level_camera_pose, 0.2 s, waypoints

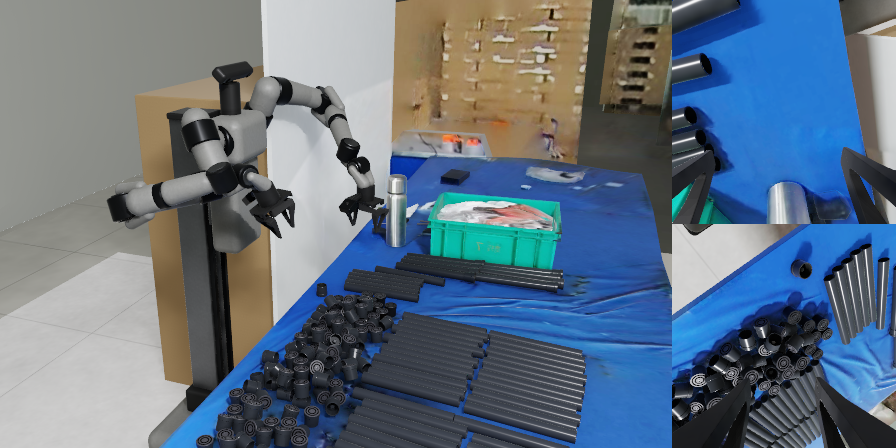R -133 582 1557, 38 91 18, 68 -41 62, 44. L 92 698 1902, 0 100 3, -77 -2 63, 89. Camera 826, 0 34 94, 100 0 0
R467646639538591518568459562044 L523675725500600503423498563089

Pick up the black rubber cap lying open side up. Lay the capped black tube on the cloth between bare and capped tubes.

R466652640535590527574456550045 L526673722502600503428500569089
